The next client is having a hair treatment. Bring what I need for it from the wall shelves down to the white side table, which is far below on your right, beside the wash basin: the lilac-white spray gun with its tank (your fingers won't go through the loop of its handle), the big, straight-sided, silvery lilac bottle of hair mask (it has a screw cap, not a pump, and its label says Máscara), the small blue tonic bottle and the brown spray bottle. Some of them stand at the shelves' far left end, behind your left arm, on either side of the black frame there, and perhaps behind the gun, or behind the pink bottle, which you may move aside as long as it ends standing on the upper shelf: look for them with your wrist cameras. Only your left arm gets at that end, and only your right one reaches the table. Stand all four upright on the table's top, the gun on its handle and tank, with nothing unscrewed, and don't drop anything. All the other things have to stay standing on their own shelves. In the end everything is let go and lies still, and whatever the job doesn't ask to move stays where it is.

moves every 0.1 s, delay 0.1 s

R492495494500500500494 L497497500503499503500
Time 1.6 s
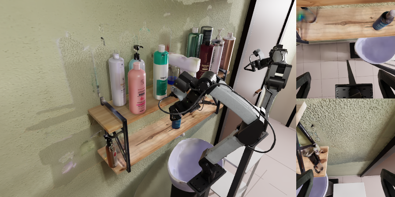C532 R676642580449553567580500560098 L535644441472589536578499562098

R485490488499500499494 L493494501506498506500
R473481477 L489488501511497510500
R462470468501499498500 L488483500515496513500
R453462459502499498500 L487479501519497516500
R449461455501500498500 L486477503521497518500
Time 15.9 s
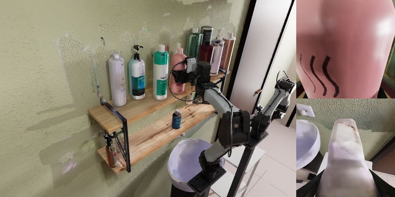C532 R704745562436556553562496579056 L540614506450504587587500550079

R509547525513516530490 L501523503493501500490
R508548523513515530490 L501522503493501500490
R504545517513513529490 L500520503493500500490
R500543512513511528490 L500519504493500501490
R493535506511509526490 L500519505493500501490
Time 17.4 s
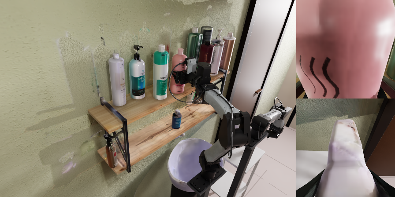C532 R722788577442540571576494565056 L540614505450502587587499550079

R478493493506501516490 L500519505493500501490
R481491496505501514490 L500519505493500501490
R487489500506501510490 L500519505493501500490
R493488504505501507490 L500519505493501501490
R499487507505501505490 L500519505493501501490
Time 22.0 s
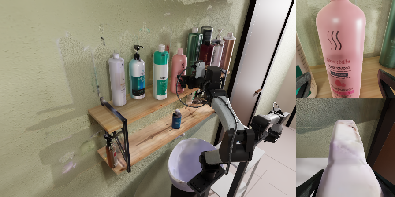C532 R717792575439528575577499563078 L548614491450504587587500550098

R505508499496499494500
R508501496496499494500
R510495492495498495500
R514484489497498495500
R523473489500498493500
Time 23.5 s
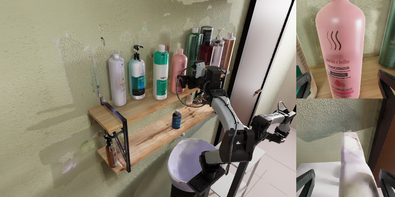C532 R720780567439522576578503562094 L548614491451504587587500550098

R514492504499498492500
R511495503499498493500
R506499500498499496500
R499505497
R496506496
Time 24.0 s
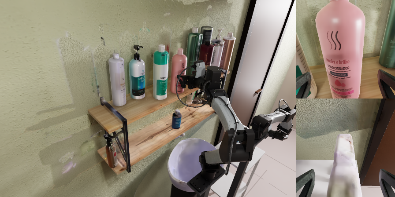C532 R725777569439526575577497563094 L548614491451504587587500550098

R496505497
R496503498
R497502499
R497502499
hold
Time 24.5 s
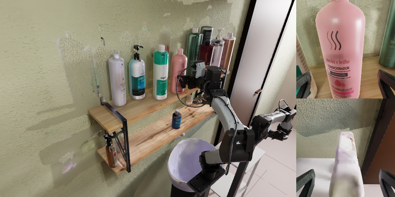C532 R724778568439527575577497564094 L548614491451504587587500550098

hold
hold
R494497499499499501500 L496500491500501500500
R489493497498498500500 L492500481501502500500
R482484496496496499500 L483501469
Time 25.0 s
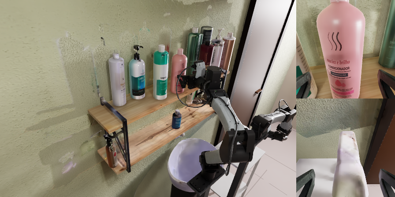C532 R722779567439527574577500564094 L548613490451503587587499549098

R480474497495495496500 L478507465499503500500
R472465497494493494500 L472516469497503500500
R462462494491492494500 L469522476495505499500
R452461489488491495500 L464525482494505498500
R448462485486492495500 L461528487494507497500
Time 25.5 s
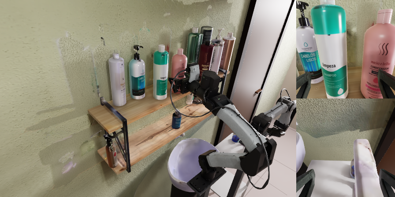C532 R710767563436535569573501568094 L532607470443495582582499557098

R445461482486493494500 L456528487494507496500
R443461480485494494500 L449529487494507495500
R442462479485495495500 L444529486495508493500
R442463478485495494500 L442526484496508494500
R442465477485496494500 L443521483498508495500
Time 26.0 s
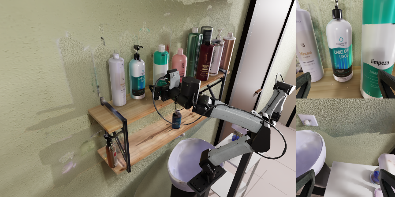C532 R686749554433550556566505575094 L508612459440499580580501561098

R443466476486497494500 L444514482499507497500
R443469475487498494500 L449509486499506498500
R442470474487499494500 L451508490500505498500
R441472472487500495500 L457508497500504498500
R442474472488501495500 L461509501500503498500
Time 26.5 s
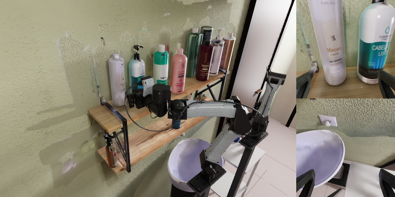C532 R659733544435562543559506580094 L482616453443501582582500557098

R443477471489502496500 L471508505
R443479471489503497500 L477506506
R445481471490504498500 L486505505
R448482474492505499500 L491504502
R451482476493507499500 L495506502
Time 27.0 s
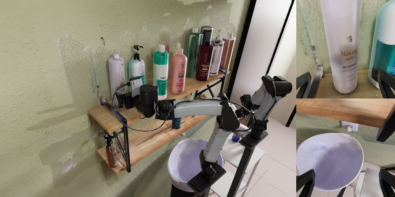C532 R632720531434568533550507586094 L473617454444501583583500556098

R453481478494508499500 L495506502
R454479479495510500500 L495506502
R453477482497511500500 L495506502
R451469485501513501500 L495506502
R447462488504514502500 L497504501
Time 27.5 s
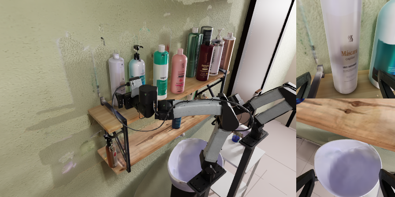C532 R608712516432568526544510589094 L472618455445502583583499555098

R447459488507515503500 L498502500
R447460487508515504500
R447463486509516504500
R445464485510516505500
R446469488510515505500
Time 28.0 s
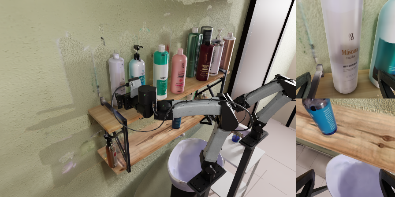C532 R584698503430563533547506588094 L472619455445502583583499555098

R449472490511514506500
R455480496510513505500
R458484498509511505500
R466489504507509504500
R473493505506506504500
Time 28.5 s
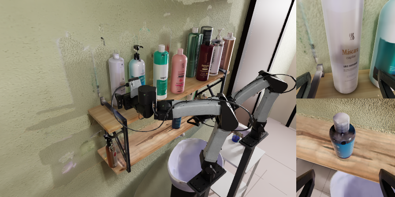C532 R564692497431557545555501583094 L472619455445502583583499555098

R483495505505505503500
R489496503504503501500
R492494502504503501500
R492493501503502501500
R493494501503502501500
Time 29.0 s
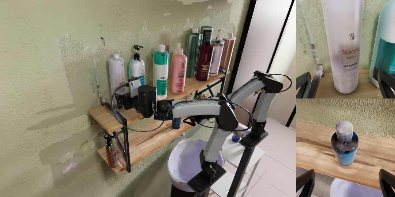C532 R561692498432554548558500582094 L472619455445502583583499555098

R493495501503502501500
R496497500
R497498500
R498498500
hold
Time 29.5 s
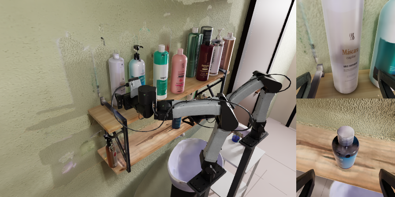C532 R559690499432553551559498581094 L472619455445502583583499555098

hold
hold
hold
R493505504 L495498508
R485509508 L490497515
R479515514 L484498523
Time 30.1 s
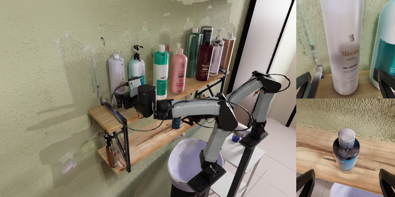C532 R557690499431552551560499580094 L471618456445502584584499555098

R477519518 L481500526
R476520520 L479501526
R477521519499497498500 L478501524
R481517515499497498500 L481501518500497500500
R485514512499497498500 L485502514500497499500
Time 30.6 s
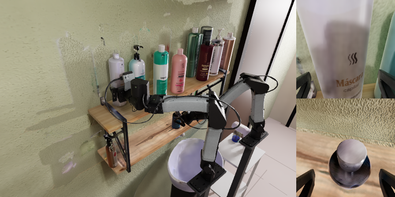C532 R547698506432551553561499579094 L464618468446502584584499554098

R491508506499497499500 L491501507
R495505503499497499500 L495500502
R499503502 L498500499
R499502503
R500502503
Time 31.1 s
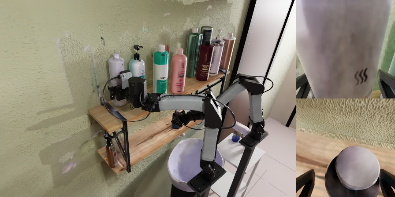C532 R544700507432552552560498580094 L461618471445502583583499555098

R500502503
R500502502
hold
hold
hold
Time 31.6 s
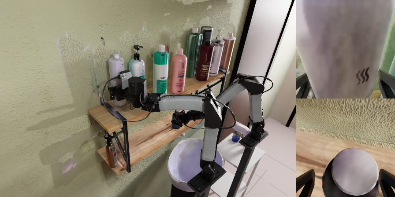C532 R544700508431552551559498581094 L461618471444502583583499556098

hold
hold
R501501501500501500460
R500501500500501500460
R501501501500501500460
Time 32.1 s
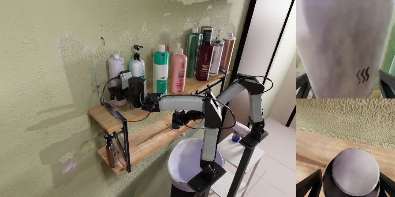C532 R544700508432552551559498581066 L461618471444502583583498556098

R500501499500500500460
R500501499500500500460
R500501499500500500460
hold
R496478501501501505490
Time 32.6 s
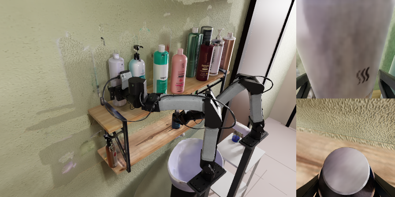C532 R544700508432552551559498581057 L461618471444502583583498556098

R491455503502502510490
R498451499502501510490
R504448494502500510490
R520449485502497510490
R534455475502494509490
R550465472502488507490
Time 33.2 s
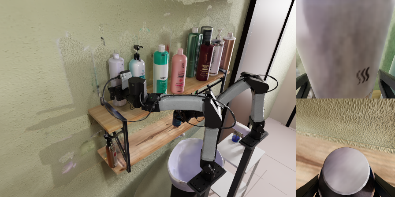C532 R547693506429550550557500582057 L461618471444502583583498556098

R557470474502484506490
R560478483502479505490
R557485488502475505490
R555502499503473503490
R552514506503472502490
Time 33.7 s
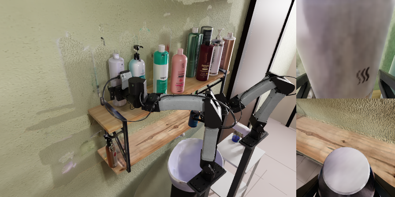C532 R572689499419548533539502592057 L461618471444502583583498556098

R548525511504472500490
R545530511504471501490
R543532513503473502490
R543534513502475502490
R544537512502479504490
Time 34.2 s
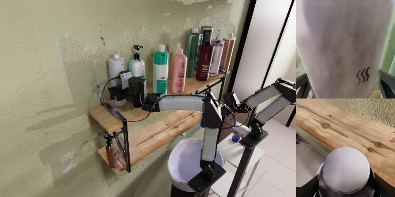C532 R596705515418553520524501597057 L461618471444502583583498556098

R544535512503482506490
R544533512503488508490
R543529513505492510490
R541527517507497511490
R539525523509500511490
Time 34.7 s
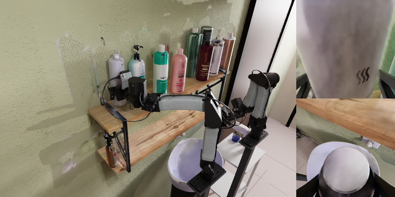C532 R620726526419556516525508596057 L461618471444502583583498556098

R538524529512504511490
R539526530512507510490
R539529526510509509490
R540531523509511508490
R541533518508514507490
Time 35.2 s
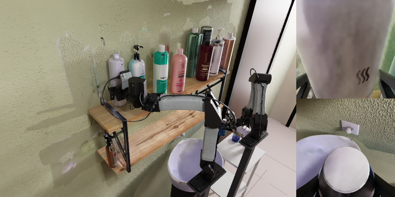C532 R641745540422552534543506590057 L461618471444502583583498556098

R542534513507516507490
R542537507506518507490
R541539503505519507490
R539541498505520507490
R537542496505520507490
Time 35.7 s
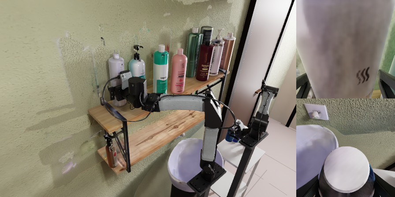C532 R663768546437551558568500573057 L461618471444502583583498556098

R534544493504520507490
R532545493504520507490
R525543493503517508490
R520541494503515508490
R510535497503509507490
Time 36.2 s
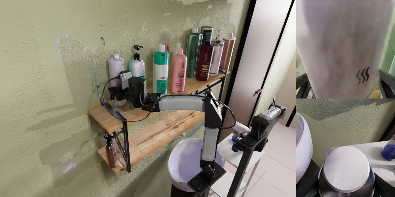C532 R680794543458550576587498550057 L461618471444502583583498556098

R504530499503505507490
R498521500503502507490
R496515500503501507490
R494511497500501506490
R494511495498501505490
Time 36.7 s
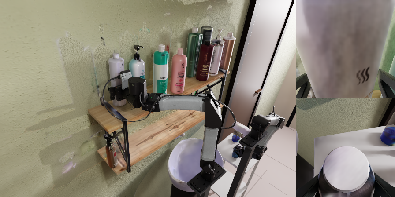C532 R683809542463549579590498543057 L461618471444502583583498556098

R495509494496502504490
R496507493495502503490
R496509491493502502490
R496513488491503500490
R496512489492503500490
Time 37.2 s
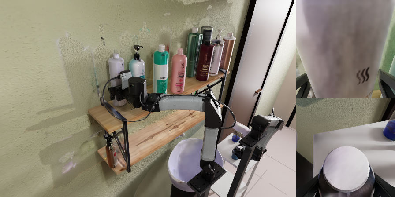C532 R683812541464551578591500542057 L461618471444502583583498556098

R496511489492503500490
R495511489492502501490
R495511489492502500490
R495511489492502500490
R495511489492502500490
R495511489492502500490
R495511489492502500490
R495504494496501502537
R495496499501500504537
R495495499501500504528
R495494500501500505500
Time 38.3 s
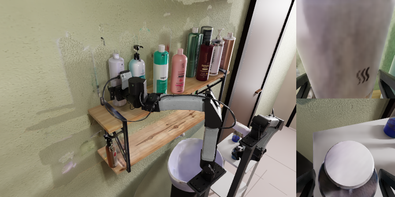C532 R683813541464552578591500542092 L461618471444502583583498556098

R498490496501500505500
R500486491501500504500
R505481487502500503500
R510475487504498499500
R517473491507497496500
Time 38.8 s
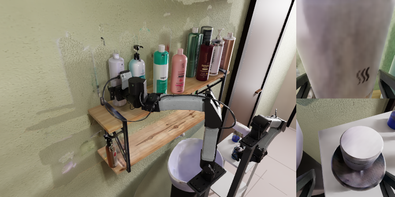C532 R681813536463553576592508539093 L461618471444502583583498556098

R519473493508496493500
R516477495508496492500
R511479496507496493500
R507483499505496495500
R505485501505497497500
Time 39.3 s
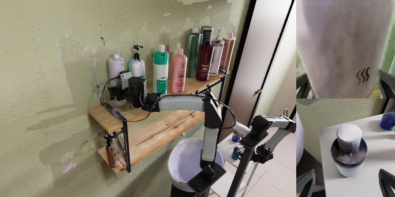C532 R686808531464553577591503540093 L461618471444502583583498556098

R505487503504498498500
R504487503503499499500
R505487504
R505487504
R505490504
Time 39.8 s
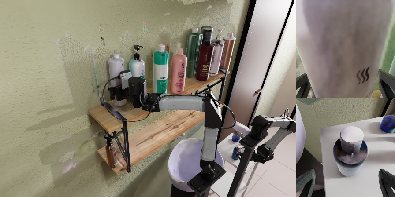C532 R686807531464553577591501542093 L461618471444502583583498556098

R501493502
R498496500
R497498499
hold
hold
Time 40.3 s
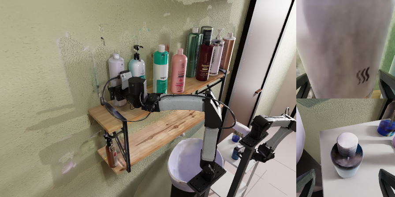C532 R687805532464551578590500543093 L461618471444502583583498556098

hold
R496490501500497501506 L500500500500500500460
R491479502499494502506 L500500500500500500460
R486463505499489501500 L500500500500500500460
R483453507499485501500 L499500500500500500460
